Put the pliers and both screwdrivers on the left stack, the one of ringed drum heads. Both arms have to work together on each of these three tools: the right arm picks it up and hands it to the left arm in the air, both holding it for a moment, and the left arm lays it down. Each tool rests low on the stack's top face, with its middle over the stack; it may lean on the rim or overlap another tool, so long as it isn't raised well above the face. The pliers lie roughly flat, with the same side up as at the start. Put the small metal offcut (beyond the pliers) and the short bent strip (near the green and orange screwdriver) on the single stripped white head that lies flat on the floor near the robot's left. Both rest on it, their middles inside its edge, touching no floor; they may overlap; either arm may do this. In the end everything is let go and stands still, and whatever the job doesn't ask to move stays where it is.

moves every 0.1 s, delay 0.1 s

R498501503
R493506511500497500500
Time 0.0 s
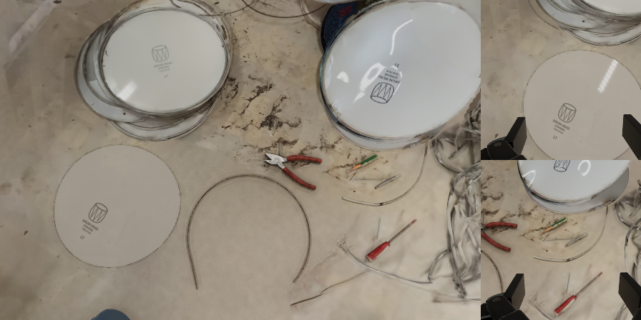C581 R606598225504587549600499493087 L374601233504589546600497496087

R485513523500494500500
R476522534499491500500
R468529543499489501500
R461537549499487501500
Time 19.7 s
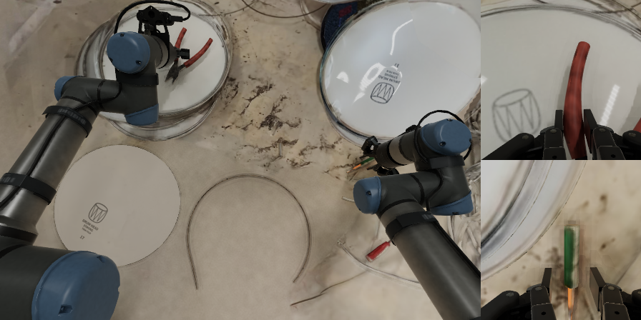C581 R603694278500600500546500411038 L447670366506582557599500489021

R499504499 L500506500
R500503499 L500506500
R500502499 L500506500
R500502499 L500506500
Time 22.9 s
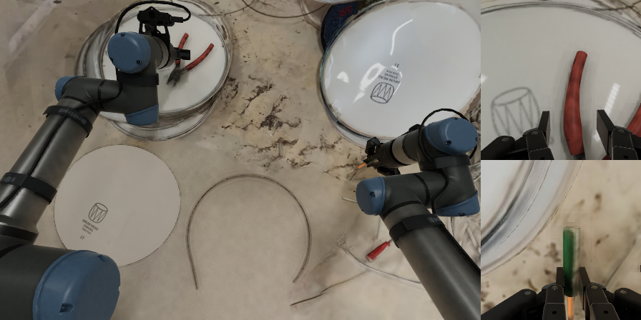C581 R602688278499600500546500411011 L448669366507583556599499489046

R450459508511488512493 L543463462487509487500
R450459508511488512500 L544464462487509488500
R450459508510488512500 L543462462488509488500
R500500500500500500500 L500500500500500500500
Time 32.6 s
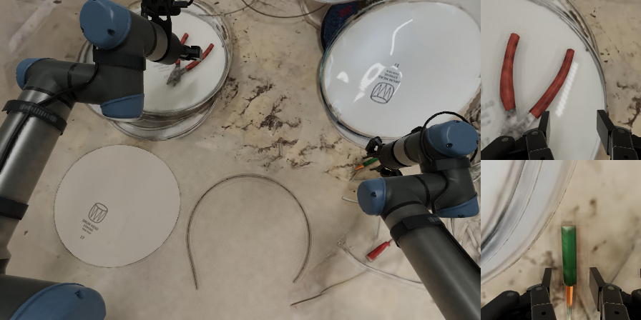C581 R605693277500600500543500410038 L464655351526588539596480479046

hold
R499501500
R499502500
R499503499
R499504499
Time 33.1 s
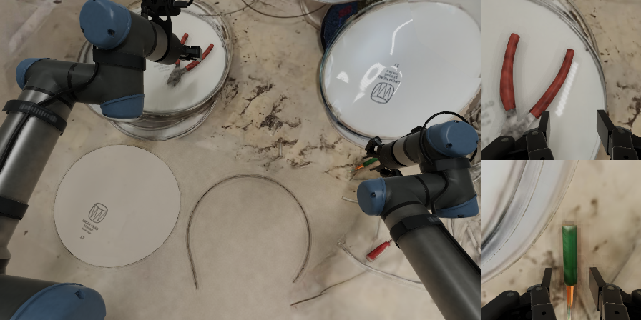C581 R604693277500600500543500410038 L464655351526588539596480479046

R499505499
R499504500
R499504499
R499504499
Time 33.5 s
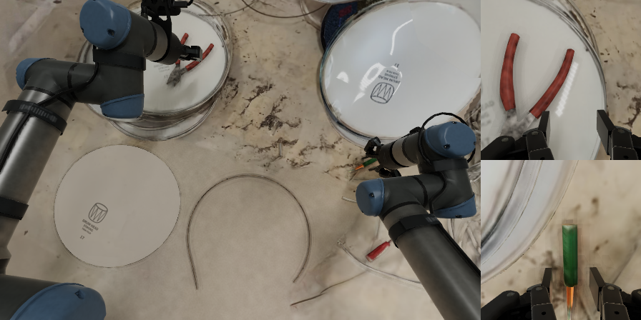C581 R604694277500600500543500410038 L464655351526588539596480479046

R499505499
R499505499
R499504499
R499503499
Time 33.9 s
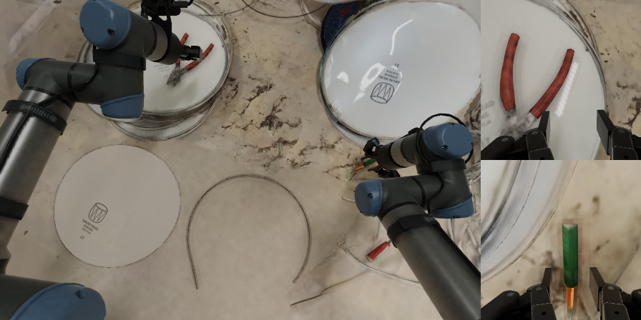C581 R604695277500600500543500410038 L464655351526588539596480479046

R500503500
R500504500
R500504500
R500503500
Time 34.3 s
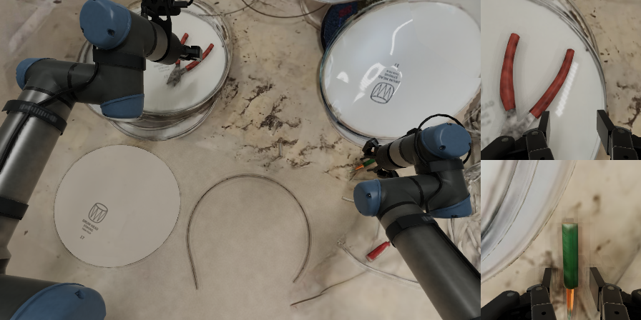C581 R604696277500600500543500410038 L464655351526588539596480479046

R500503500
R500503500
R500504500
R500504500
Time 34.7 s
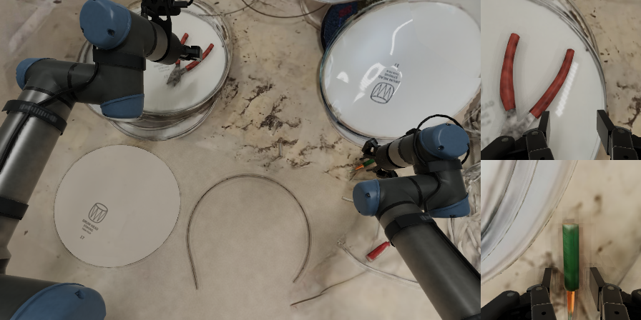C581 R604697277500600500543500410038 L464655351526588539596480479046

R500504500
R500503499
R500503499
R500503500
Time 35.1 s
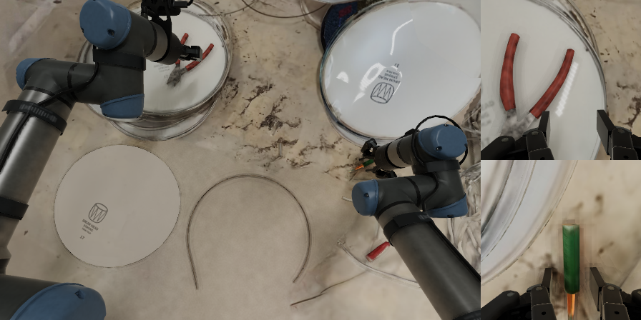C581 R604698277500600500543500410038 L464655351526588539596480479046

R500503500
R500503500
R500502500
R500503500
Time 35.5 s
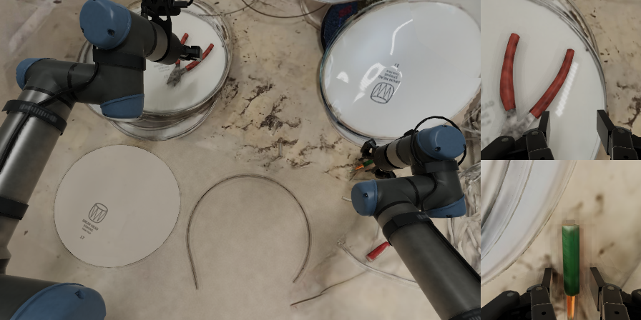C581 R604699277500600500543500410038 L464655351526588539596480479046

R500503500
R500500500
R500500500
hold
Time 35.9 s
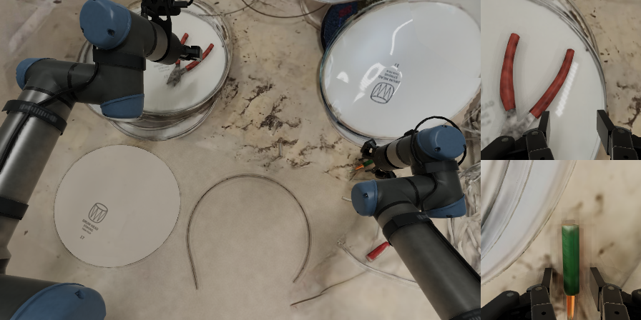C581 R604699277500600500543500410038 L464655351526588539596480479046

hold
hold
hold
R500500500501500500462
R500500500501500500462
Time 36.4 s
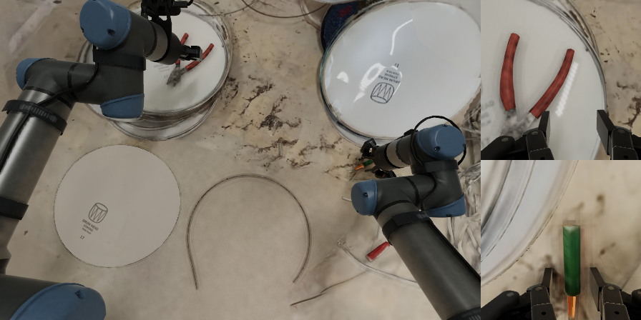C581 R604699277500600500543500410037 L464655351526588539596480479046

R500500500500500500463
R500498498499500500480
R500499499500500500484
R500497498500500500485
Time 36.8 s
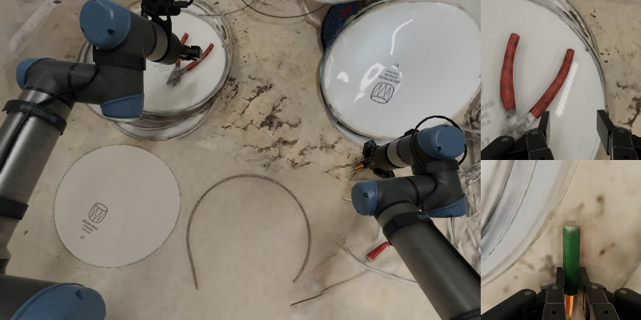C581 R604698277500600500543500410015 L464655351526588539596480479046

R500497499500500500485
R500497499
R500498501
R500498501
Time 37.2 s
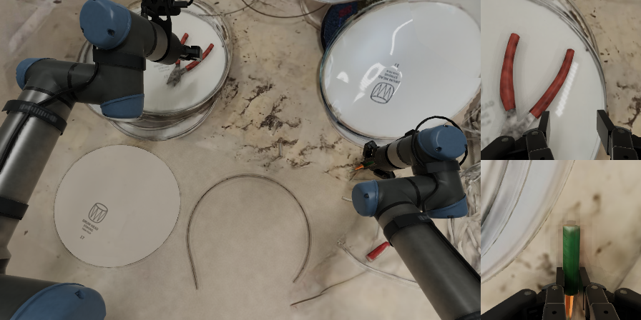C581 R604698276500600500543500410015 L464655351526588539596480479046

hold
hold
hold
hold
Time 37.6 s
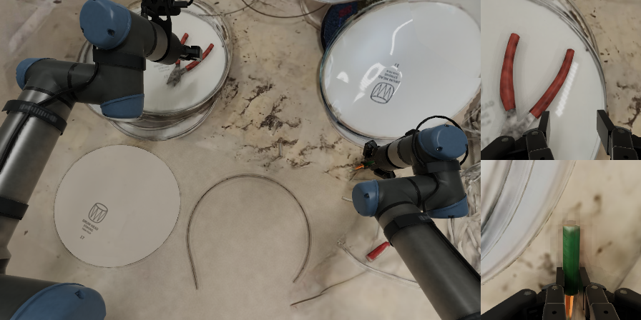C581 R604698277500600500543500410015 L464655351526588539596480479046

hold
R500484500
R500468500
R480460501504496504490
R460465500508492508490
R445468500510489511490
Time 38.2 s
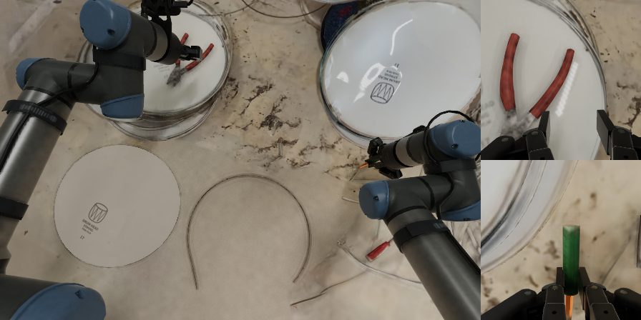C581 R600687277497600503545504411015 L464655351526588539596480479046

R446467500510489511490
R447467500510489511490
R447468499510489511490
R447468499509489510490
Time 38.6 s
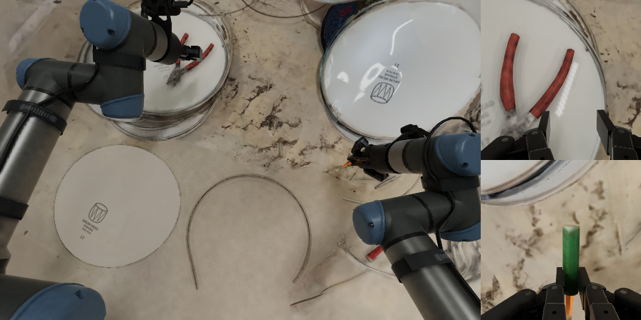C581 R580675277483597515555522420015 L464655351526588539596480479046

R446468499509489510490
R446467499510489510490
R446467499510489511490
R447468499510489511490
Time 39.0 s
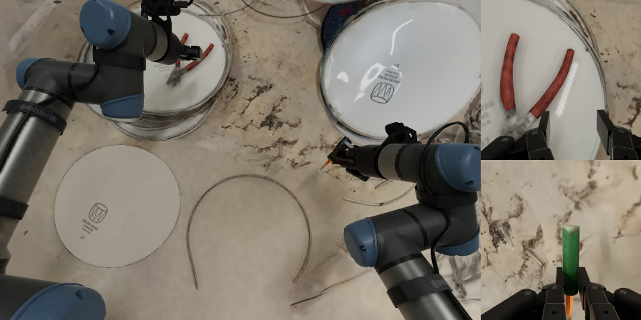C581 R561663277468592523562539432015 L464655351526588539596480479046

R447468499509490511490
R446468499509490511490
R446467499509489511490
R446466500510489511490
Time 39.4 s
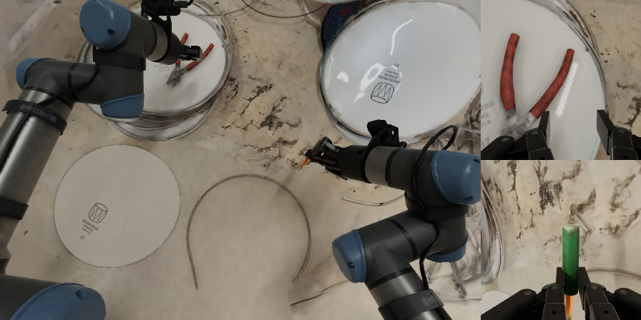C581 R541651277452583528563555446015 L464655351526588539596480479046

R447466500510489510490
R446466499510489510490
R446467499510489510490
R446468499510489511490
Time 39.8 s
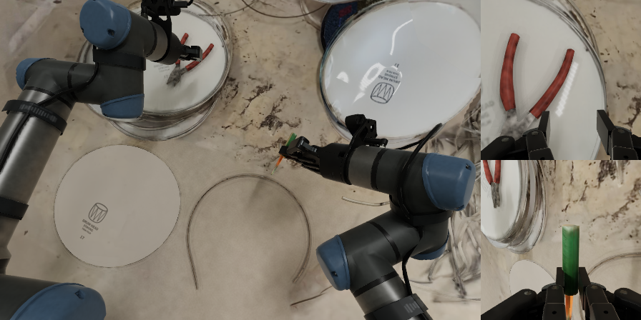C581 R522639277438572531562569463015 L464655351526588539596480479046

R446469499510489511490
R466481500506493507490
R485493500502497503490
hold
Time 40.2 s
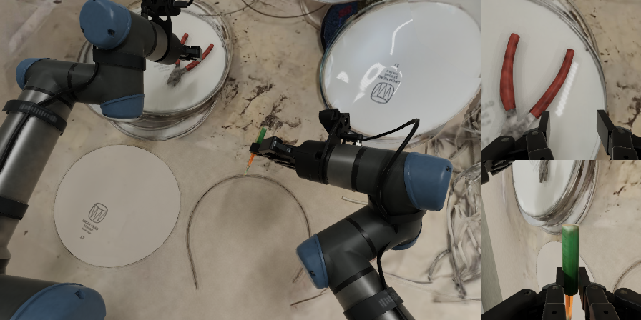C581 R506629277427561530557579478015 L464655351526588539596480479046

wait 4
L503499496499502499500
L513497484495505497500
L525493467490509494500
L537486449486513490500
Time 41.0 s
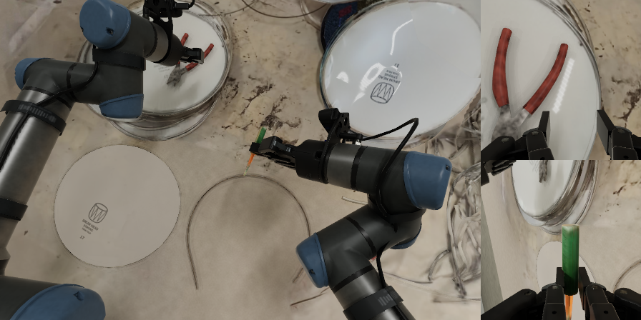C581 R505629277427561530557579477015 L466655348530589534595477477046

L545477436483516487500
L550469424480516484500
L551459419479515482500
L549450418479514480500
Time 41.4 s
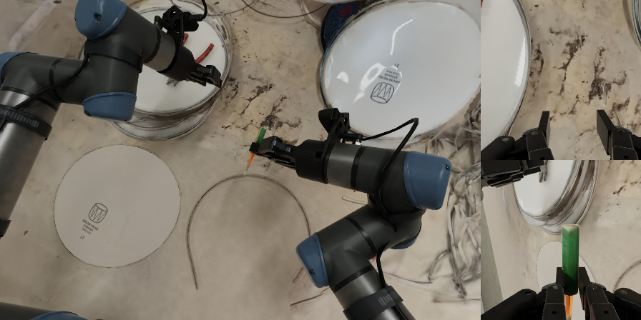C581 R505629277427561530557579477015 L482647324549587506583455467046

L544447422480512480500
L538446431482508481500
L531449443485505483500
L522459457489503487500
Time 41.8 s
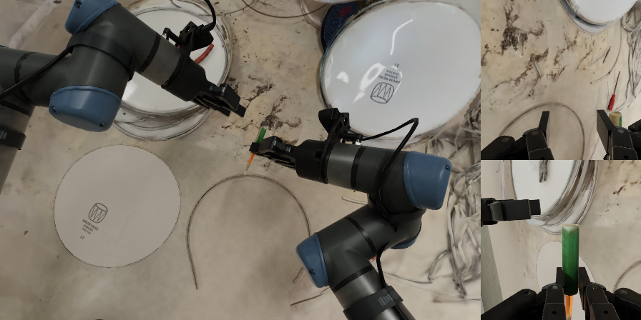C581 R505629277427561530557579477015 L498628296567570477565429472046

L513473474493502492500
L506487488497501497500
L502495497
hold
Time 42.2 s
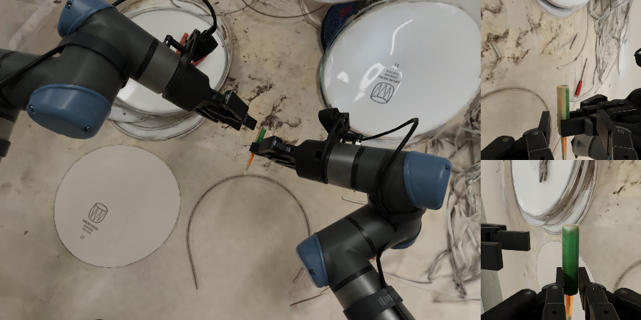C581 R505629277427561530557579477015 L502620287573561470557421477046

hold
hold
hold
L509511497
L525532491499499500500
